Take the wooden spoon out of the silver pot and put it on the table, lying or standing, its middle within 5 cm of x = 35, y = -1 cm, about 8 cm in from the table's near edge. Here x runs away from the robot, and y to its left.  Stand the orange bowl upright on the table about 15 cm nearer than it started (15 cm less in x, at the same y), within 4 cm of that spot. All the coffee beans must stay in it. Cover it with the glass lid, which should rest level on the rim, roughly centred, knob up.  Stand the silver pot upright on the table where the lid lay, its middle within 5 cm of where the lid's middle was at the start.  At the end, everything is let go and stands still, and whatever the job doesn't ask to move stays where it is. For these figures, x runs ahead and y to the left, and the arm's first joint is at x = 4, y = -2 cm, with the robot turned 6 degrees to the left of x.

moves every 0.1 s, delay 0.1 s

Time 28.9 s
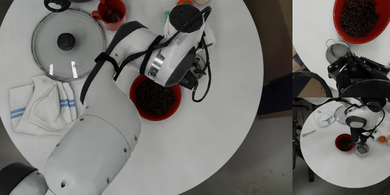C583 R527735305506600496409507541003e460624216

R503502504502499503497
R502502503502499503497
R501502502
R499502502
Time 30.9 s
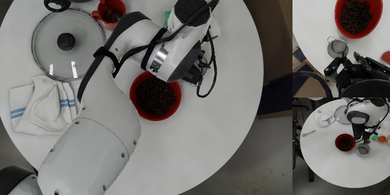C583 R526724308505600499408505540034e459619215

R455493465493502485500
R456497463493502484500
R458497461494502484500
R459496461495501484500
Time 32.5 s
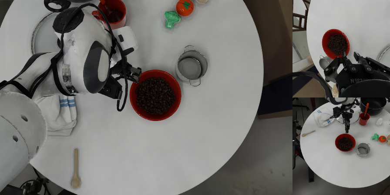C583 R491727292534592482415539536034e432597214

R491492486502500496500
R494492487502500496500
R497492488502500497500
R499492489502500497500
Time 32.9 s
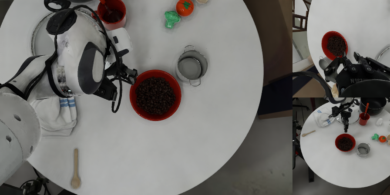C583 R489727291535592481416540536034e431597214

R500491490503500497500
R500491490503500497500
R499491490503500497500
R497493489
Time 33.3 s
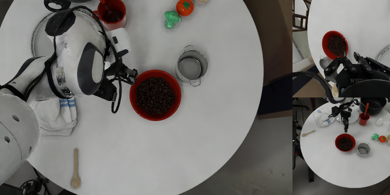C583 R489726291536591482416540536034e430596213

R496498488
R497501490
R499504494
R501504498
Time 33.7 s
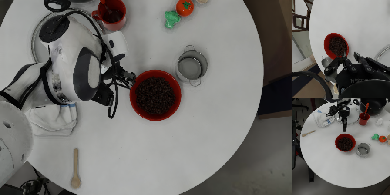C583 R488725288538591484417541537034e429593211

R501503501
R501502502
R501501503
R501501503
R501501503
R501501503
R501501503
R501501503
R501502502
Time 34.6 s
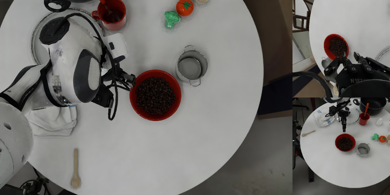C583 R488725288538591484417541537034e429593211

R501502502
R501502501
R501502501
hold
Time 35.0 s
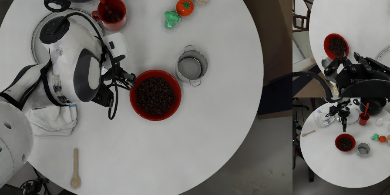C583 R488725288538591484417541537034e429593211

hold
hold
hold
R501502499
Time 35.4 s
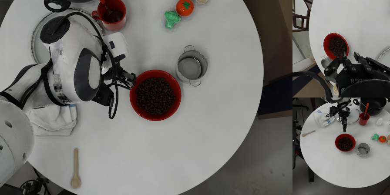C583 R488725288538591484417541537034e429594212

R502505498
R503508498
R504510498
R506510499
R506510500
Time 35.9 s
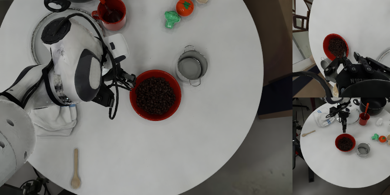C583 R489727287538591483417542537034e429594212

R507510501
R507510501
R506509501
R506509501
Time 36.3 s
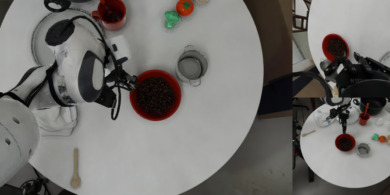C583 R490730287538591482417542537034e430596213

R506509501
R506509501
R506510501
R507510501
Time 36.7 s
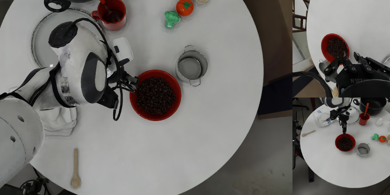C583 R491732287538591482417542537034e430597214

R507510501
R507510500
R507510500
R506509500
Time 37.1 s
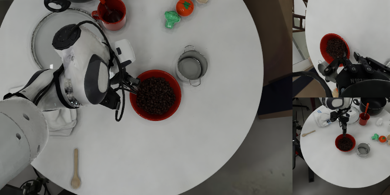C583 R492735286538591482417542537034e431599216

R505506501
R504503502
R504501502
R503500502
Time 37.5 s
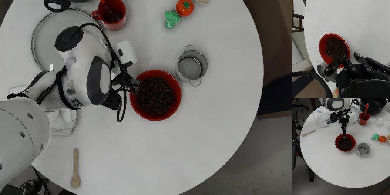C583 R492737286538591482417542537034e431600216

R503501501
hold
hold
hold
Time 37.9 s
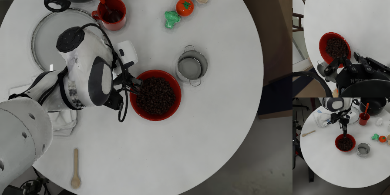C583 R493737287538591483417541537034e432600216

hold
hold
R499499500500500500466
R499499500500500500466
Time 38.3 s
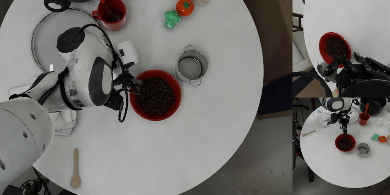C583 R493737287538591483417541537033e432600216

R499499500500500500469
R499499499500500500478
R499499499500500500488
R499499499
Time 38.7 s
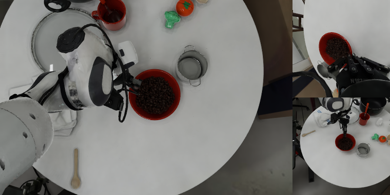C583 R493737287538591483417541537004e432600216

R498492499
R498485498
R493478488
R489471477
R483473463
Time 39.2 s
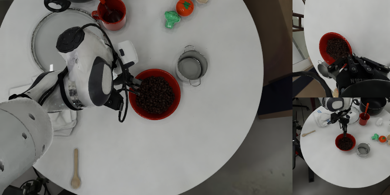C583 R493736286538591484417541537004e432599215

R479477452
R477483446
R476487444
R475488444
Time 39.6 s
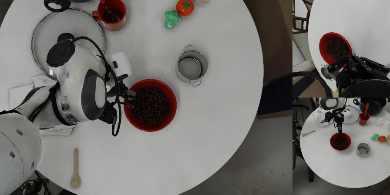C583 R489733276538591483417542537004e430592210

R475488445
R481488460
R482489463
R485490467
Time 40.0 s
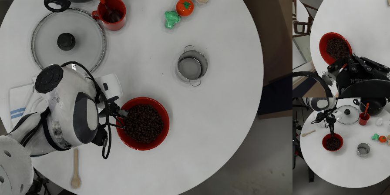C583 R483733263538591483417542537004e427586204

R486492468
R489492475
R491496482
R493500488
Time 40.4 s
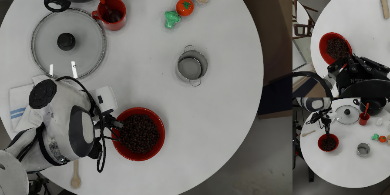C583 R480733256538591483417542537004e427583201

R495502491
R497503492
R498504494
R499506494
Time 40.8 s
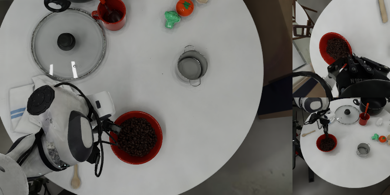C583 R478735253537591483417541537004e426583201

R499507495
R500507495
R500505496
R501502498
